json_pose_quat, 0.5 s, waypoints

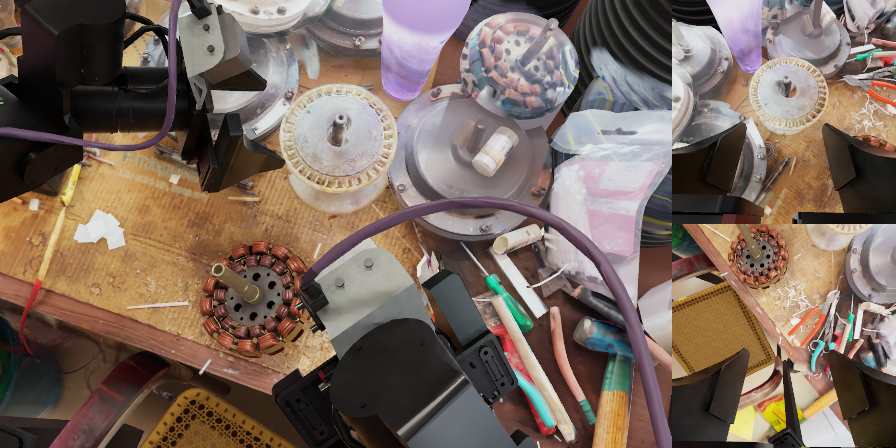R 207 -23 224, 40 48 -79, 81 -58 6, 87. L 408 171 142, 51 -77 -38, -82 -57 5, 87. Camera 153 -3 748, 28 11 -95, 35 -94 0
{"right": {"position": [0.207, -0.023, 0.224], "rotation": [0.125, -0.835, -0.442, -0.303], "gripper": 0.087}, "left": {"position": [0.408, 0.171, 0.142], "rotation": [0.278, 0.741, -0.374, 0.483], "gripper": 0.087}}

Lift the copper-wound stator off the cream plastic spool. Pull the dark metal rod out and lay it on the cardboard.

{"right": {"position": [0.206, 0.062, 0.204], "rotation": [0.145, -0.778, -0.510, -0.337]}, "left": {"position": [0.412, 0.155, 0.142], "rotation": [0.293, 0.712, -0.397, 0.500]}}
